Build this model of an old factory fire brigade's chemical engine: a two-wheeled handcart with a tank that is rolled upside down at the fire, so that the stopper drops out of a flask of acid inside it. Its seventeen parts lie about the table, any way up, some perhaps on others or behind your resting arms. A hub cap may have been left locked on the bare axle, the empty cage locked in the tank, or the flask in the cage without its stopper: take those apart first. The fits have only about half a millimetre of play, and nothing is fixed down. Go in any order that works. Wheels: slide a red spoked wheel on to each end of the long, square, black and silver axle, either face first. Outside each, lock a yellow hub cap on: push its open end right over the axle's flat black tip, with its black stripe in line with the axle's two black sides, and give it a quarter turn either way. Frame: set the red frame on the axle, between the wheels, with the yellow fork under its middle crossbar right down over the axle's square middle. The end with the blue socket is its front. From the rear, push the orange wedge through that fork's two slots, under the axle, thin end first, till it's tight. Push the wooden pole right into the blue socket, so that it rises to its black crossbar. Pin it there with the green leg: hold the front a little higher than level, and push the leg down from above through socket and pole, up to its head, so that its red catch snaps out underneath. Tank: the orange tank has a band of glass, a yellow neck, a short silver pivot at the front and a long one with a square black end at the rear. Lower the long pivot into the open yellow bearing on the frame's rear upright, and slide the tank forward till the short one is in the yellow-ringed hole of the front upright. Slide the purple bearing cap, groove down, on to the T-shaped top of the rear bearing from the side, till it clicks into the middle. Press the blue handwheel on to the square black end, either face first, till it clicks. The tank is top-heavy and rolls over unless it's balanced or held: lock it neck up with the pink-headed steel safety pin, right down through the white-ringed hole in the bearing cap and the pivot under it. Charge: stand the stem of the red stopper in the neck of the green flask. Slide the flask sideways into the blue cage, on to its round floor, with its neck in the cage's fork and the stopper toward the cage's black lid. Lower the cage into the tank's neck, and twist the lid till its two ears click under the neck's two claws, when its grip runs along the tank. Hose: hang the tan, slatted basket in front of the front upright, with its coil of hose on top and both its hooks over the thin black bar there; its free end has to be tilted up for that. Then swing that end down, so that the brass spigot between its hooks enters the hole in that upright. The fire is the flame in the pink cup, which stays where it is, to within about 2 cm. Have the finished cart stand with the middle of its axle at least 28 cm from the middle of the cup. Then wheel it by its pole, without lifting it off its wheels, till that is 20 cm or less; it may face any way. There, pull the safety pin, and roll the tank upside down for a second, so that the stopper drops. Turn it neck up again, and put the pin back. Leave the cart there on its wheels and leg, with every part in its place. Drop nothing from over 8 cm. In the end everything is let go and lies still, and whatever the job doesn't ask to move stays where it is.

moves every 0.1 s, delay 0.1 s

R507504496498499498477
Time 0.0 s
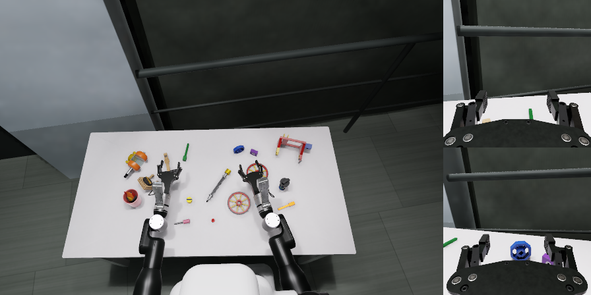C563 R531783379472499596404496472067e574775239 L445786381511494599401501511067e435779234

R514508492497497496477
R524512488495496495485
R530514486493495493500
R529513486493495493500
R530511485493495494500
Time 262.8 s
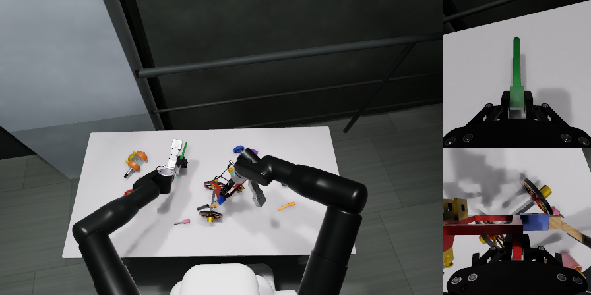C563 R504775343468594491564528572012e580676305 L452804393514566573404491527015e402720290

L491488478510515505490e472495476
L491489478510514506490e474496475
L493489480510514505490
L494490479509515505490
L493488482510514505490
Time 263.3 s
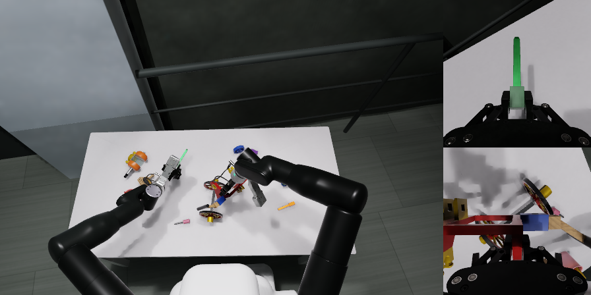C563 R504775343468594491564528572012e580676305 L449799382529555578417474549015e390717279

L494488483510514505490
L495489483510514506490
L495488484510514506490
L497489485510514505490
L497489486510514505490
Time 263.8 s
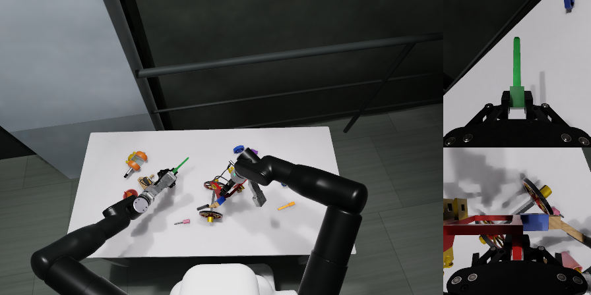C563 R504775343468594491564528572012e580676305 L448794373545544577436456563015e383715269

L498489486510514506490e490503481
L499488487510514506490e491504482
L501489488510514505490
L501490490510514505490
L501490491510514506490
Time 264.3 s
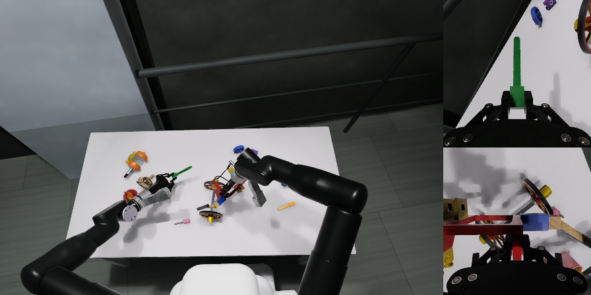C563 R504775343468594491564528572012e580676305 L450789365561537570460438568015e380715262

L501489492510514506490
L503488492510514506490
L503489493510514506490e498503495
L505489494511514506490e499503498
L505489495511513505490
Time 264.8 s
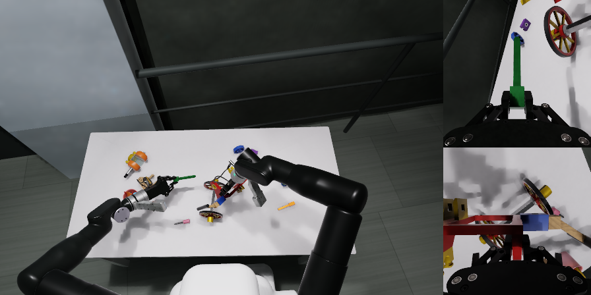C563 R504775343468594491564528572012e580676305 L453785360575533558486423562015e379714261

L508489495510514505490
L509487498510514506490
L510486500511514506490
L511486500511514505490
L512486500511515505490
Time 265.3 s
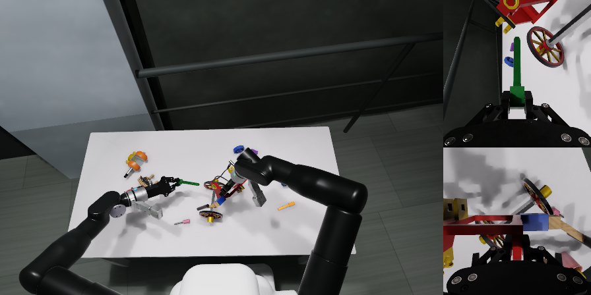C563 R504775343468594491564528572012e580676305 L458781356585533542510413549016e381714264

L513486500511515505490
L514486502511514505490
L515487502511514506490
L516486502511514506490
L517485503511515505490
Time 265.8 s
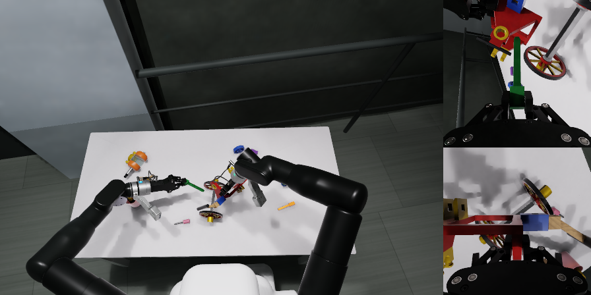C563 R504775343468594491564528572012e580676305 L465777354590537524530409527016e385713271

L518486504511515505490
L519486505511514505490e512500518
L521486506511514505490
L522487507510514505490
L514491505506509503490
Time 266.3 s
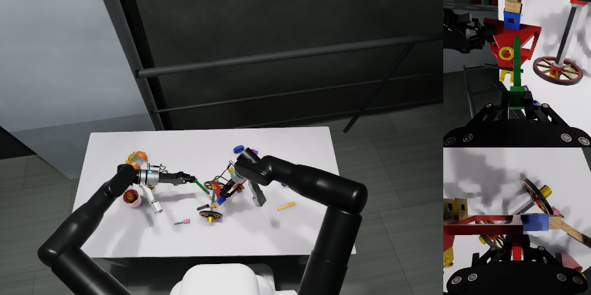C563 R504775343468594491564528572012e580676305 L475772355590544507544410501016e390712279

L512493503505505501490
L511497500504504502490
L514496499504504501490
L511497499504504501490
L507496500502503501490e506491506
